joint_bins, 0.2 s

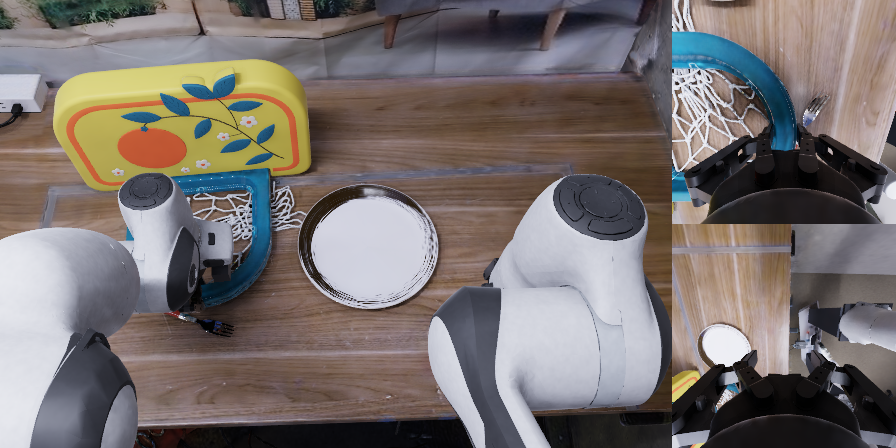R joints 1 -42 -1 -154 1 112 46, 324 -242 308, 1 2 -100, -100 1 -1, 85. L joints -16 22 8 -132 -8 152 40, 520 186 41, -1 -1 -100, -100 -5 2, 35. Camera 86 -37 1042, 49 -2 -87, -4 -100 0

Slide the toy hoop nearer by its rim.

128 128 128 128 128 128 128 255 127 129 128 127 128 130 126 0
